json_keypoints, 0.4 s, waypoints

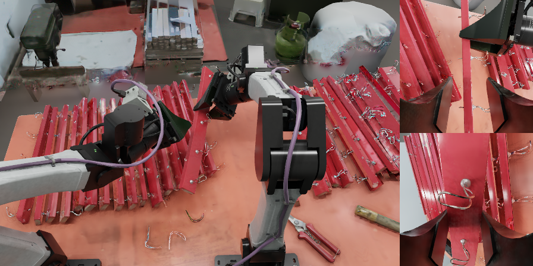R 394 -120 155, 44 63 -64, -5 -69 -72, 42. L 301 -55 198, 83 -49 -26, -23 -73 64, 47. Camera -182 -95 764, 63 -2 -78, -3 -100 0
{"right": {"points": [341.3, -196.1, 231.5, 395.5, -98.8, 177.3, 392.5, -141.7, 132.7]}, "left": {"points": [201.1, 4.0, 228.9, 293.1, -79.4, 219.2, 308.8, -30.3, 176.6]}}

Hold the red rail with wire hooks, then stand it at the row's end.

{"right": {"points": [337.9, -191.9, 251.3, 393.6, -104.0, 190.6, 394.3, -117.2, 175.6]}, "left": {"points": [201.9, 1.1, 229.9, 295.8, -80.3, 225.3, 311.3, -33.6, 181.9]}}
